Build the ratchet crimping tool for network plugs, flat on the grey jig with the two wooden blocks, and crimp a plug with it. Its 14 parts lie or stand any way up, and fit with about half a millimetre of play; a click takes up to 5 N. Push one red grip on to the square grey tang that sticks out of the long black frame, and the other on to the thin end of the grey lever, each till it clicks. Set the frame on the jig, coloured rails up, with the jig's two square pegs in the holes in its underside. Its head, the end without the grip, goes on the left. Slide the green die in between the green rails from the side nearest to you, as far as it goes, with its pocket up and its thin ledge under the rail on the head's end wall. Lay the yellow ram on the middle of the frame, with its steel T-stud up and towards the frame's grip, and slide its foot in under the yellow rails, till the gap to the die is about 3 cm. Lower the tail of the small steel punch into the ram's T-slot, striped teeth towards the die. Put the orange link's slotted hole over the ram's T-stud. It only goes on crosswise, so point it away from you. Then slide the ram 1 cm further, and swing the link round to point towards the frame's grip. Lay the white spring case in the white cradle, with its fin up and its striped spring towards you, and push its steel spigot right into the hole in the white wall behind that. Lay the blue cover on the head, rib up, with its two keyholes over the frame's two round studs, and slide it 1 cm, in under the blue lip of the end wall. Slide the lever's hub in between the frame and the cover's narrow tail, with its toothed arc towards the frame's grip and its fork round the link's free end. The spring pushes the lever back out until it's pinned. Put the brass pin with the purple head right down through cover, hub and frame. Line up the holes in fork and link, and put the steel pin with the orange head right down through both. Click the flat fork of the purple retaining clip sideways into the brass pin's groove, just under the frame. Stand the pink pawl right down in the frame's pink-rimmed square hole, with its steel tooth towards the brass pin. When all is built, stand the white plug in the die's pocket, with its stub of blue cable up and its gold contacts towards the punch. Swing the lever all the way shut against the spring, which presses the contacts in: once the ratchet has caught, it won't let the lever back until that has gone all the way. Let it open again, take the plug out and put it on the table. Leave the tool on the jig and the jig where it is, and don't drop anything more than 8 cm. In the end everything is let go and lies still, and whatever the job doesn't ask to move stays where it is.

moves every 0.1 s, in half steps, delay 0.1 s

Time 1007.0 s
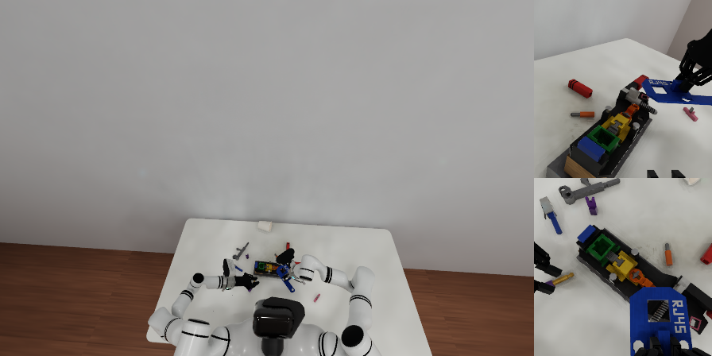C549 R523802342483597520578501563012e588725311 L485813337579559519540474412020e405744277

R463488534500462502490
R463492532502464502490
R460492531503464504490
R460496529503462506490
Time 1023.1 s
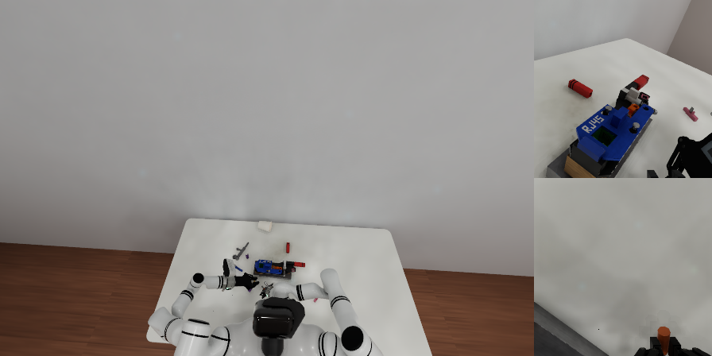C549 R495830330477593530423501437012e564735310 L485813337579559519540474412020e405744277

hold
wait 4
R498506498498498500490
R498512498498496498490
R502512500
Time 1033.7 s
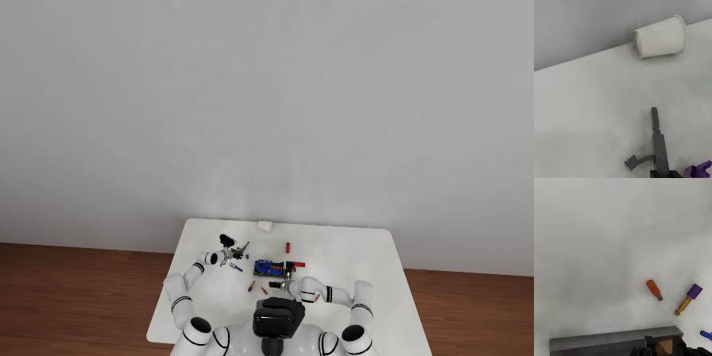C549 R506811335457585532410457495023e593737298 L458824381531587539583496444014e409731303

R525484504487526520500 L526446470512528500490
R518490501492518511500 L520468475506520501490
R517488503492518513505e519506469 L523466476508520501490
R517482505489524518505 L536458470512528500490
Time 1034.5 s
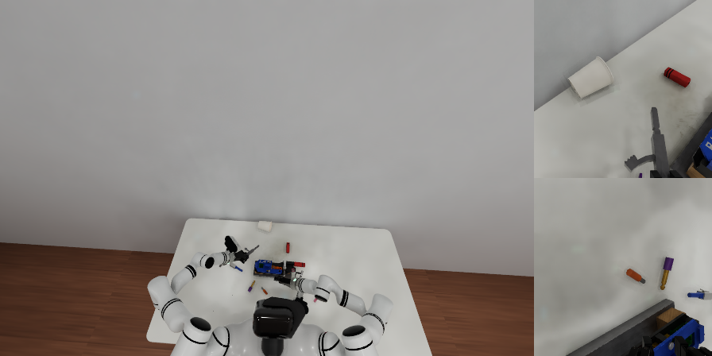C549 R513804337448578534426439527027e604737286 L471808370546580538558506419014e399725298

R516490501490516514500 L526472476510518498490
R519482505487522518500 L537464466516528499490
R517488503490516512500 L528472475510518498490
R516488501488516514500 L527474478512518498490
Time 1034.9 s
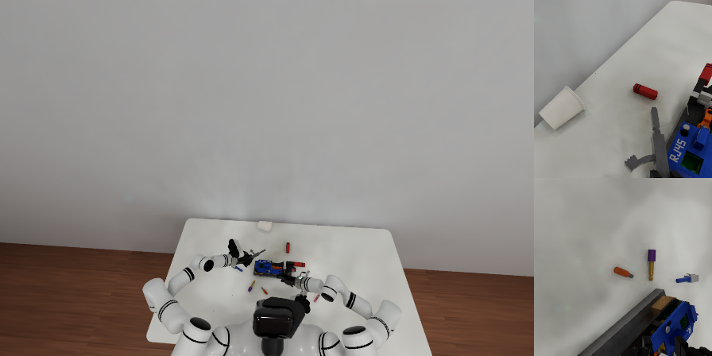C549 R516802338444576535436435540027e608736281 L477802364551577537546512412014e397723296

R517480505485522521500 L538466470516526497490
R517490505490516514500 L530474475510518496490
R519492503488516512500 L528476475512516498490
R521482507483522519500 L539470465518524499490
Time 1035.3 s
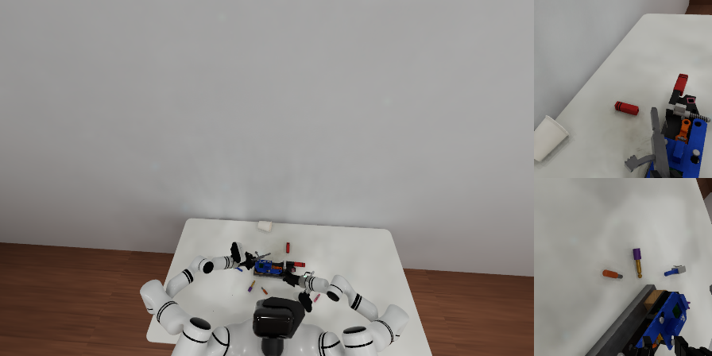C549 R518798339440572535449432553027e612734277 L483796359557573537534520408014e396723294

R526478510479526524500e515492469 L550464458522530497490
R528482508479524522500e515494469 L546468460522530497490
R525482504477524522500 L548468460522528497490
R523482506481522521500 L547472462520524497490
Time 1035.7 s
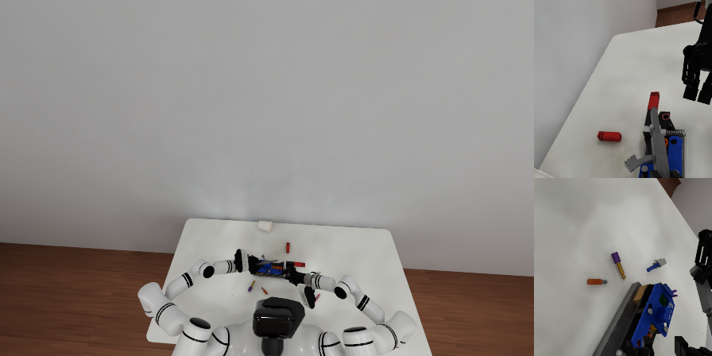C549 R523793340434567535471435570027e614733273 L493789351566566535514535407014e395724293

R519490505488514514500 L530482475514516498490
R517492503488512512500 L525488478512514496490
R515488506486514512500 L525486478512514496490
R517490505488514512500 L527486479510512496490e500500502
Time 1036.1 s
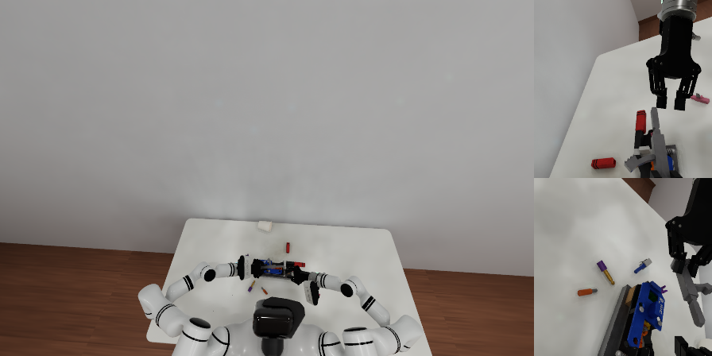C549 R525790342431563536485439578027e616731270 L498787346571562533504543410014e395725292

R512496502491508507500 L518490487508508499490
R512498502491508507500 L515492490506506499490
R511494502491508507500 L515492490508506499490
R510496500491508507500 L514494488508508499490
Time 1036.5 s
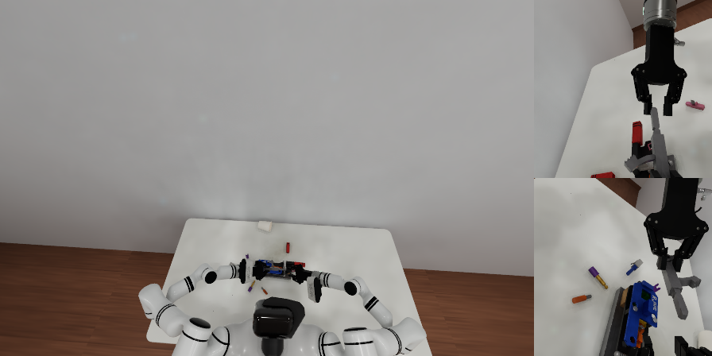C549 R527788342429561536493443582027e617731269 L501785344573560533500548412014e395725292

R508496501493506507500 L514496488506508499490
R508498501495504505500 L509496493
R509496503493506505500 L505498495
R511494502491508507500 L504498497
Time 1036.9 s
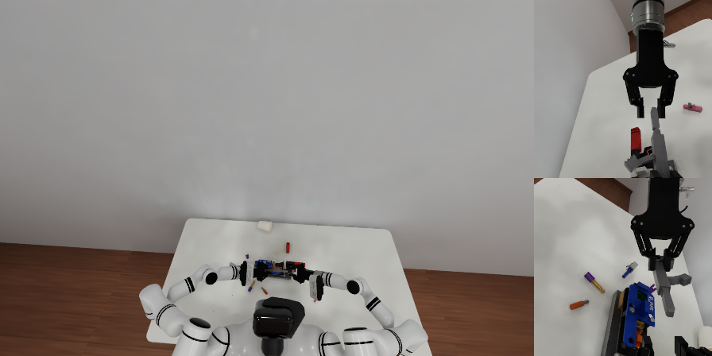C549 R528787342428559536499447585027e617730268 L502784343574559532497550414014e396725292

R509498503493506507500 L504500497
R506502499 L504500497
L504500497
hold
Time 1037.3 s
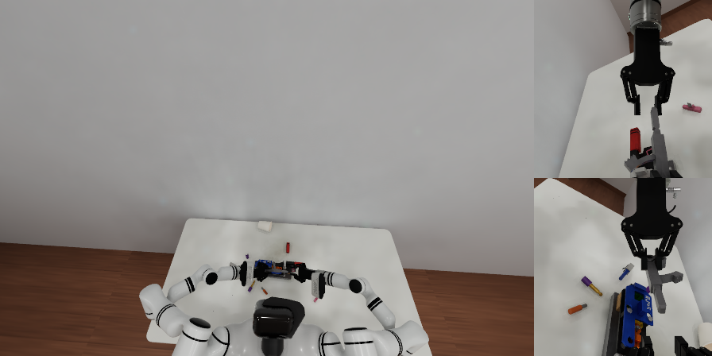C549 R529786343427558536503450586027e617730267 L503784343574559532497550414014e396725292

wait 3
R474488492
R449474486
R454472489
R461478496506498499500
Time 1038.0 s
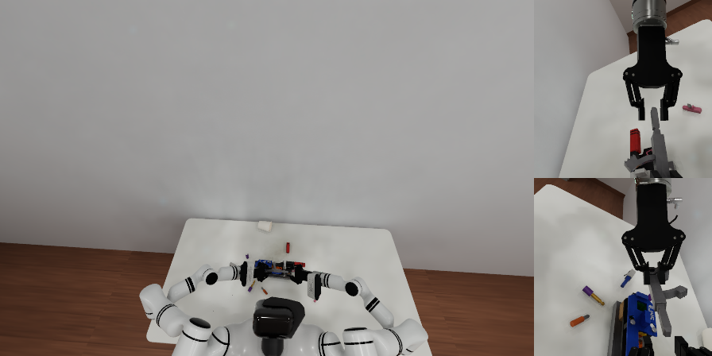C549 R523783340427558536503450587027e617730269 L503784342575559532497550414014e396726292

R463484494
R459482494
R471488496
R478498499
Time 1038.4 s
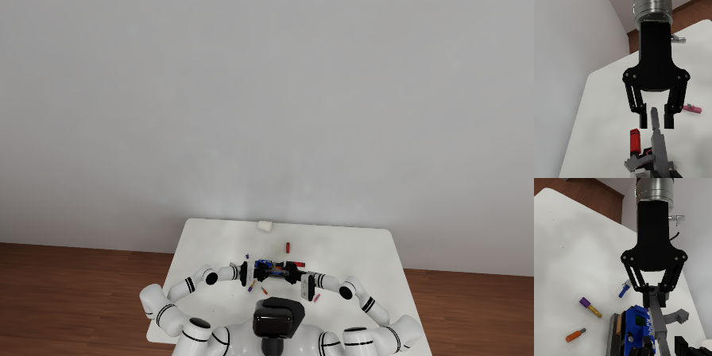C549 R517781340427558537503450586027e615732271 L503784342575559532497550414014e396726292

R481506505
R481508507
R486506504e488516500
R488506504e488514500
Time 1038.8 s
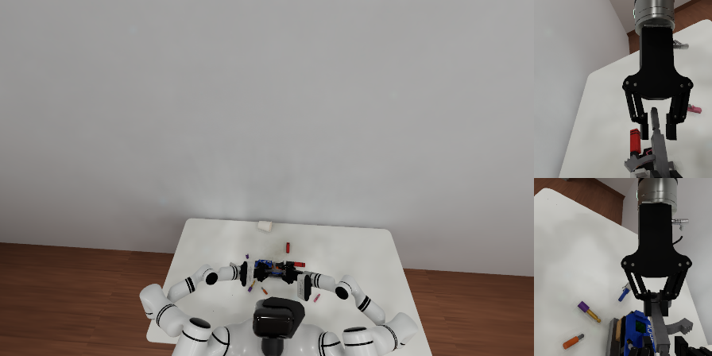C549 R513782340427558536503449586027e613734273 L503784342575559532497550414014e396726292

R489508506
R489508506
R490504504
R494504501
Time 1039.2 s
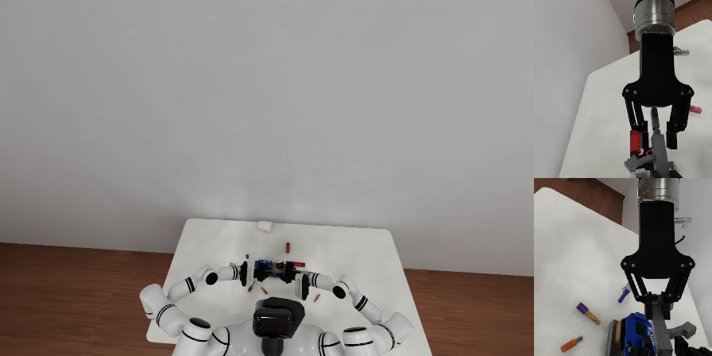C549 R511783341427558537503449586027e611736274 L503784342575559532497550414014e396726292

R496502501
R498502502500500502492
R498500502502500502492
R500500502500502500493
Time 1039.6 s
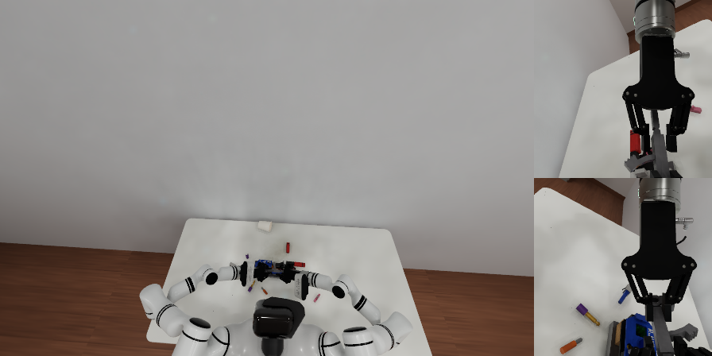C549 R511784342427557537503449586021e611737274 L503784342575559532497550414014e396726292

R498500500
R498500498500500500480
R498500500500500500481
R498500500500500500486
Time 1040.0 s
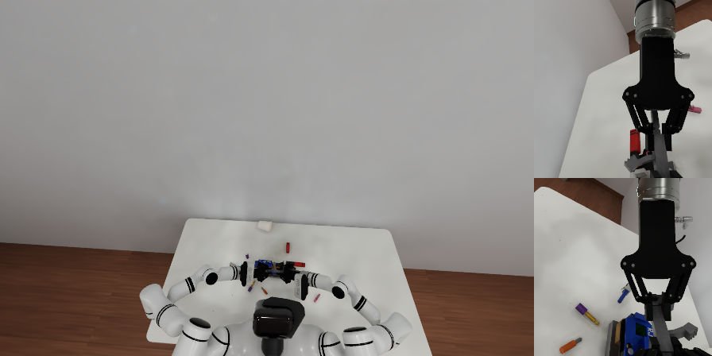C549 R511784342427558537504449586014e611737274 L503784342575559532497550414014e396726292

R498500500500500500486
R498500500500500500486
hold
L500498500500500498514
L500498500500500498511
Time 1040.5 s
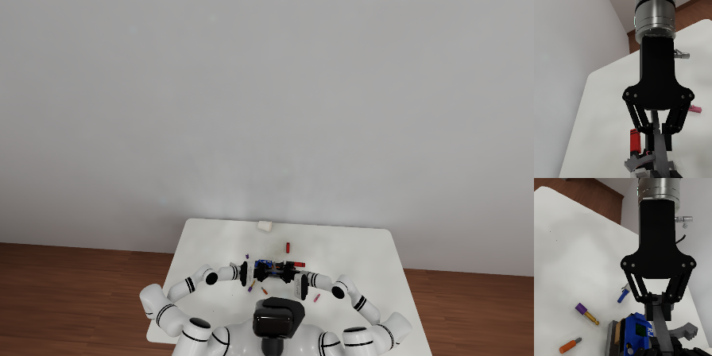C549 R511784342427558537504449586014e611737274 L503784342575558532497551414014e396726292

L500500500500498500509
hold
hold
hold
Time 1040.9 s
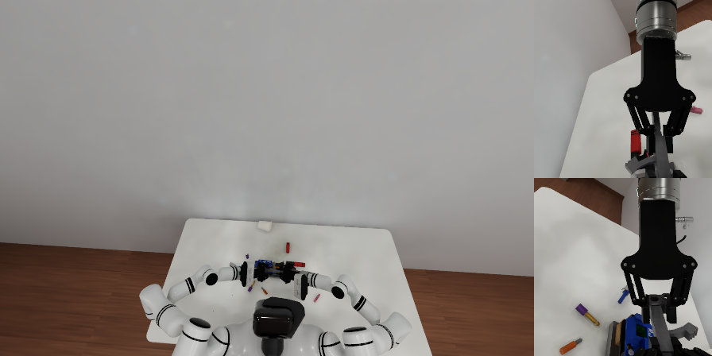C549 R511784341427558537503449586014e611737274 L503784342575558532497551414024e395725291

L491496497
L483490495
L474482490
L468478487
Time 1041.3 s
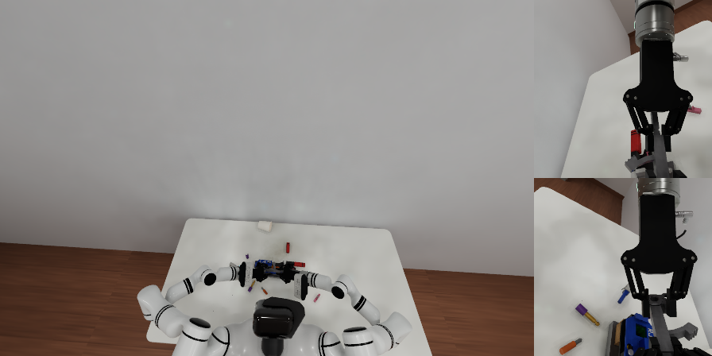C549 R511784341427558537504449586014e611737274 L501782341575558532497551414024e393723289

L463474484
L459474482
L474488490
L489500496
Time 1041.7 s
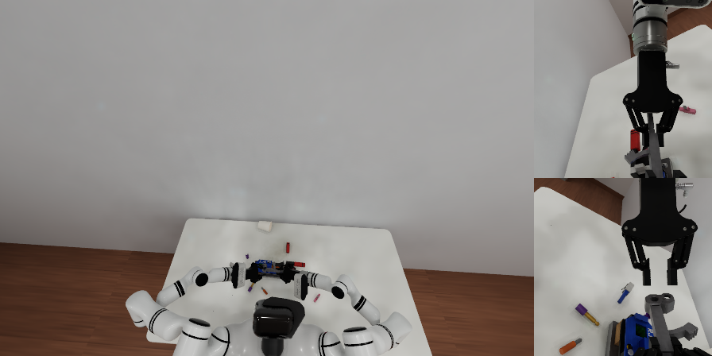C549 R511784342427558537504449586014e611737273 L494777339575558532497551414024e390720285

hold
hold
R509516491495510507490 L499522494488502500500
R517534479488522512490 L496542490476502502500
R524550470482528517490 L498552490468500503500
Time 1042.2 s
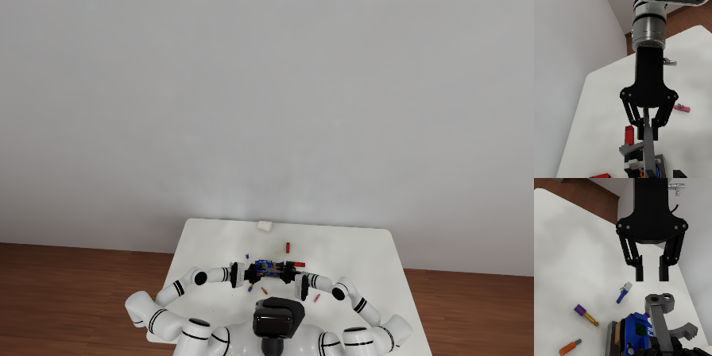C549 R513787340428556540511453587014e610738268 L493781338574561527497544410024e391721286

R522548470483530519490 L502556488466502503500
R526552472481532521490 L502558488464502506500
R524550470481532521490 L504558487465500508500
R526552472479532522490 L504556487467500507500
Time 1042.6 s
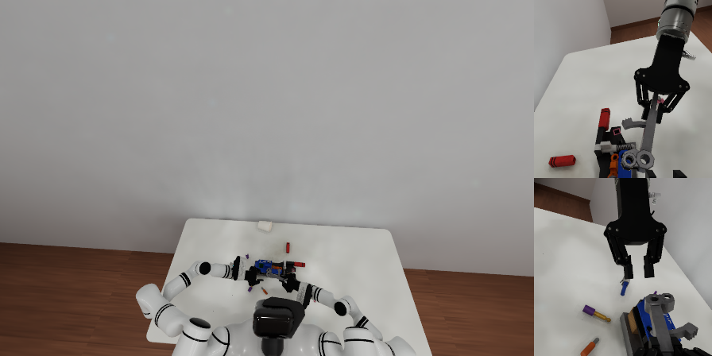C549 R517797334429552548535466587014e607741252 L492794335571569510495519402024e396724294

R524550472481530523490 L502556488469500507500
R528552473482532525490e449516423 L502556486467500509500
R528552471480532525490e421526411 L504556485467500509500
R517548469478530528490 L504550489471500509500
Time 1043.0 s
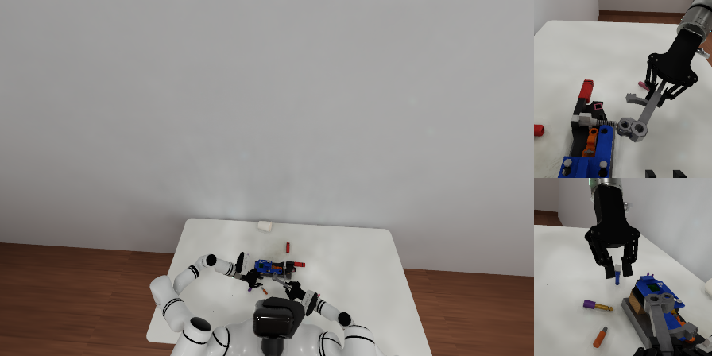C549 R523807329432547557555481581014e600743240 L491806333567574494496496400024e404727301

R510540472482526525490 L504544487475500508500
R505524483489516518490 L507526491485500506500
R502520489492512513490 L507520493489502506500
R505522493496510511490 L501520496489502506500
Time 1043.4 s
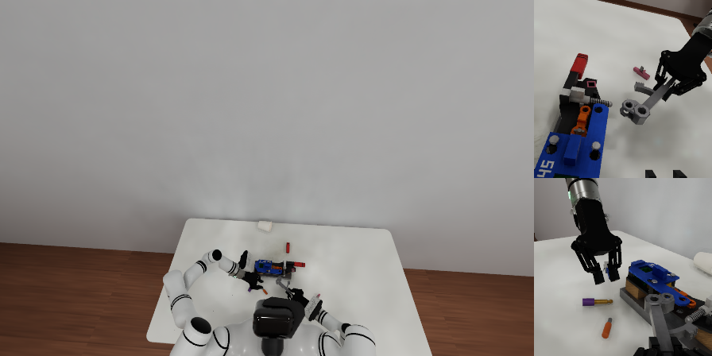C549 R525813326434544561567496574014e589746231 L491812332563576485497483402024e411730307

R503520491495508509490 L501518496490500504500
R498514500497504507490 L503508495
R497510507 L501504496
R497508509
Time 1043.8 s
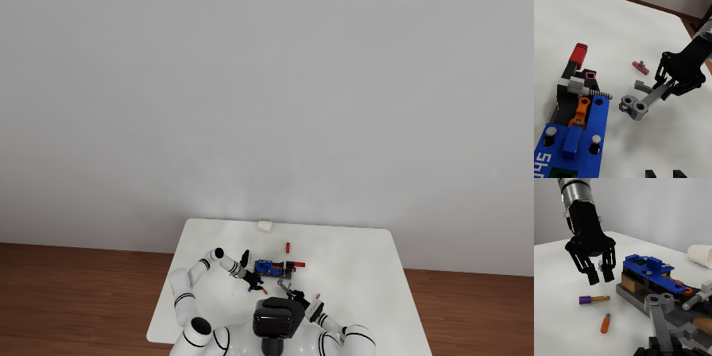C549 R527817325435543563570500572014e585748232 L492814331562576482497479402024e414731308

R495506509
R495508509
R495510509
R495504505
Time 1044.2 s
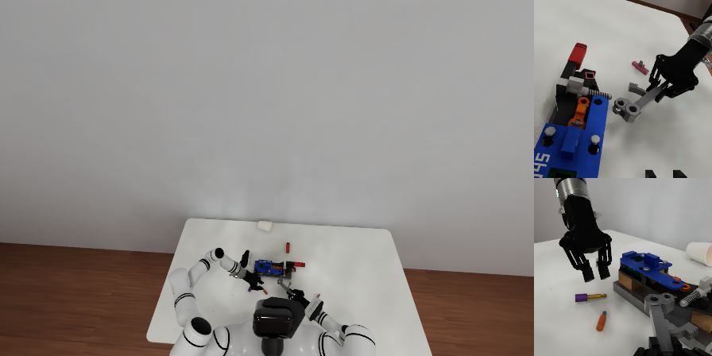C549 R527820327435543563569500572014e585749234 L492814331562576481497478402024e414731308

R496500503e511500506
R496496501e511498504
hold
hold
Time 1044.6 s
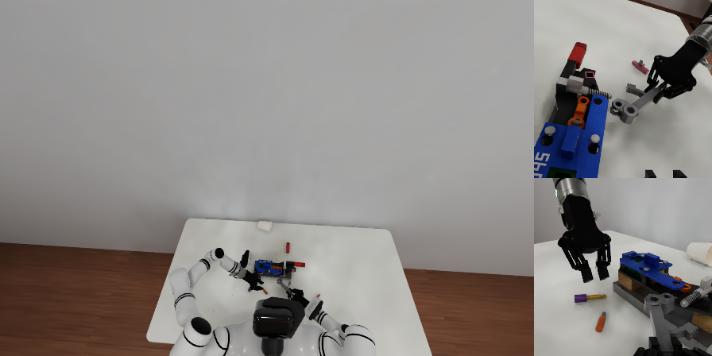C549 R526819327435543563569500572014e585749235 L491814331562576481497478402024e414731308

hold
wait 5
R501502504
R502502510
R503500516
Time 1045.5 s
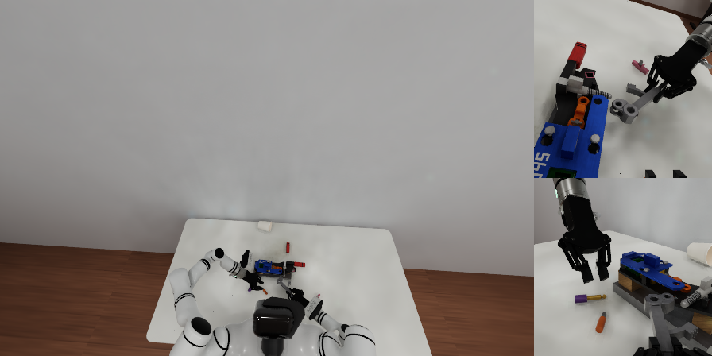C549 R526819328435542563569500572014e586749235 L492814331562576481497478402024e414731308

R501500518
R503502516
R504502515
R503500516
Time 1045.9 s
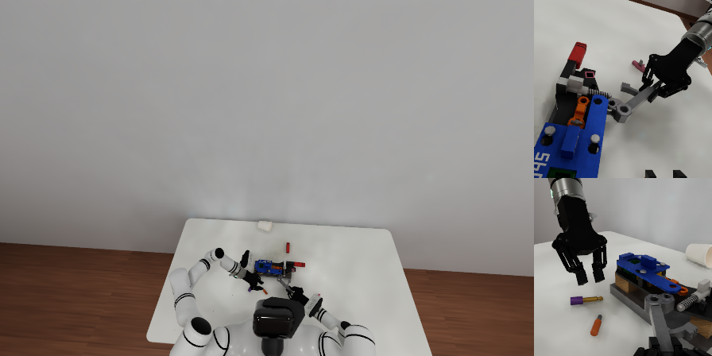C549 R526819331434542563569500572014e586750238 L492814331562576481497478402024e414731308

R503500518
R504502512
R503502506
hold
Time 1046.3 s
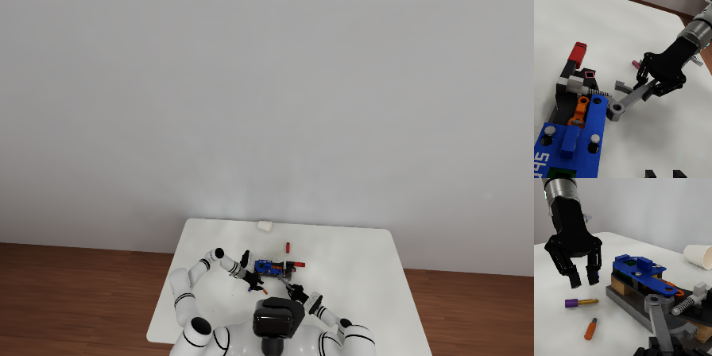C549 R526819333435542563569500572014e587751239 L492814331562576481497478402024e414731308

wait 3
R504502510
R503502518
R504500524
R506500523
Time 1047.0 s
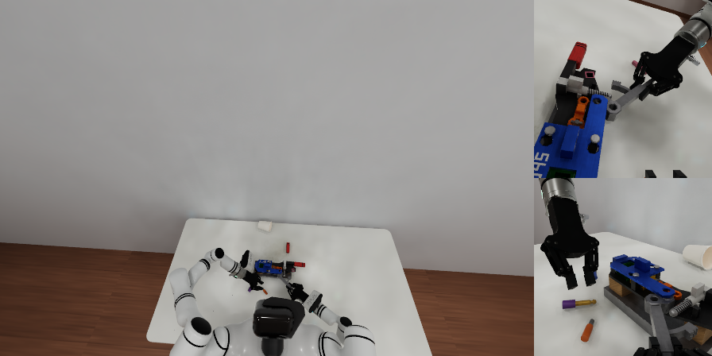C549 R527819335434542563569500572014e587751241 L492814331562576481497478402024e414731308

R503500522
R503500520
R502500514
R506500513500492500490
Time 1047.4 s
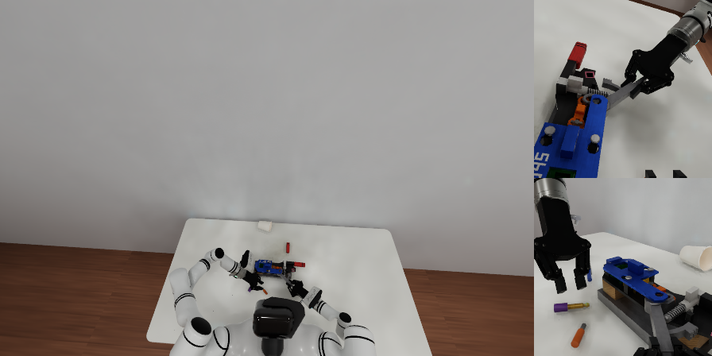C549 R527819339434542562569500573014e589751246 L492814331562576481497478402024e414731308

R510500513500486500490e534496547
R513500516500482498490
R513500516500482498490
R510500513500490498490
